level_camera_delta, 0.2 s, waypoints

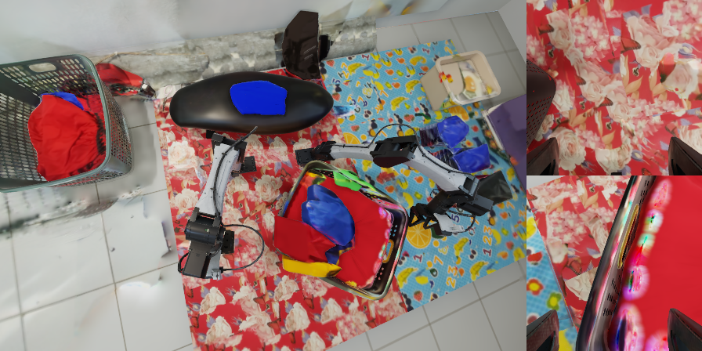R 745 731 -61, -9 73 -68, -99 0 14, 69. L -52 710 -120, 15 93 -32, -99 14 -5, 69. Camera 1160, 13 98 17, 99 -13 0

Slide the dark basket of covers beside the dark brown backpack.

R496497514509473505501 L500500500500500500501
